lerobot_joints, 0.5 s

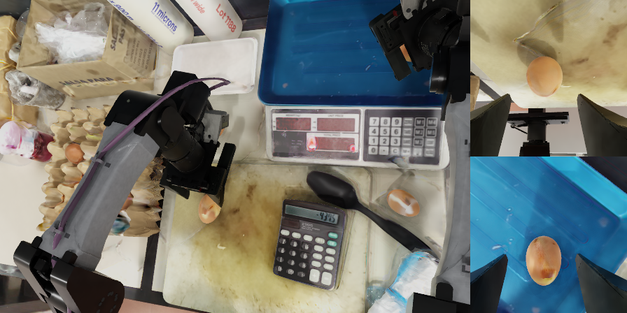R joints -6 135 125 -34 -33 -28, 605 -215 154, 66 48 -58, 59 -81 0, 71. L joints -13 134 119 -87 1 -5, 357 138 81, -21 4 -98, -16 -99 -1, 71. Camera 290 -200 744, 19 38 -90, 8 -92 -37
{"right_j1.pos": -5.9, "right_j2.pos": 135.0, "right_j3.pos": 125.1, "right_j4.pos": -33.8, "right_j5.pos": -33.1, "right_j6.pos": -27.6, "right_grip.pos": 81, "left_j1.pos": -13.5, "left_j2.pos": 134.3, "left_j3.pos": 118.8, "left_j4.pos": -87.0, "left_j5.pos": 0.9, "left_j6.pos": -4.5, "left_grip.pos": 81}

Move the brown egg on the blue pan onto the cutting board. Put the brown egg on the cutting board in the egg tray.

{"right_j1.pos": -6.3, "right_j2.pos": 134.8, "right_j3.pos": 121.4, "right_j4.pos": -30.4, "right_j5.pos": -33.8, "right_j6.pos": -28.3, "right_grip.pos": 80, "left_j1.pos": -13.5, "left_j2.pos": 135.4, "left_j3.pos": 113.8, "left_j4.pos": -83.5, "left_j5.pos": 0.9, "left_j6.pos": -4.5, "left_grip.pos": 80}
